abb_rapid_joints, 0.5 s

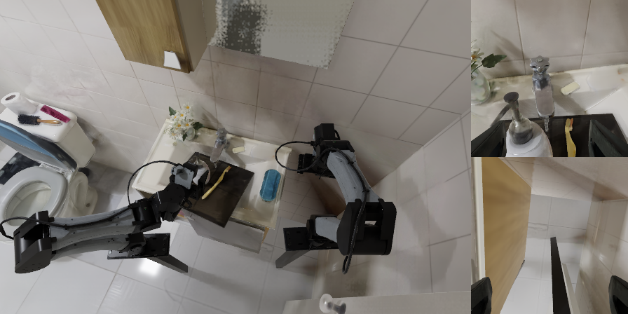R joints -2 69 46 -55 2 9, 225 -324 102, 21 -4 -98, -20 -98 0, 84. L joints -68 52 18 13 -40 -13, 207 88 183, 87 -42 -27, -44 -90 -1, 62. Camera -170 -29 965, 47 -1 -88, -4 -100 -1
T_ROB_R: MoveAbsJ [-2.0,69.3,46.3,-55.1,1.9,9.4], vmax, fine, tool0;
T_ROB_R: g_MoveTo 83.8;
T_ROB_L: MoveAbsJ [-68.1,51.7,18.2,12.8,-40.2,-13.0], vmax, fine, tool0;
T_ROB_L: g_MoveTo 61.9;

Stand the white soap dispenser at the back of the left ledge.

T_ROB_R: g_MoveTo 84.9;
T_ROB_L: MoveAbsJ [-80.1,75.6,31.3,-15.1,-63.7,-55.5], vmax, fine, tool0;
T_ROB_L: g_MoveTo 88.5;
